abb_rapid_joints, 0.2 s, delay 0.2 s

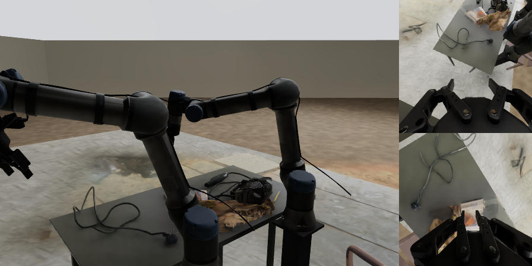R joints -42 -101 -90 -68 86 -11, 526 68 273, 18 8 -98, 84 -54 11, 30. L joints -17 -110 -57 -125 76 139, 339 728 384, 12 -42 -90, -91 -42 7, 88. Camera -721 857 743, 76 -60 -24, -62 -78 0
T_ROB_R: MoveAbsJ [-42.4,-101.1,-90.2,-68.0,85.7,-11.5], vmax, fine, tool0;
T_ROB_R: g_MoveTo 29.8;
T_ROB_L: MoveAbsJ [-16.7,-110.1,-57.2,-124.9,76.1,139.4], vmax, fine, tool0;
T_ROB_L: g_MoveTo 87.6;

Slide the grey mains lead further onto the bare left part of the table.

T_ROB_R: MoveAbsJ [-43.7,-83.1,-101.0,-70.6,82.9,7.8], vmax, fine, tool0;
T_ROB_R: g_MoveTo 30.1;
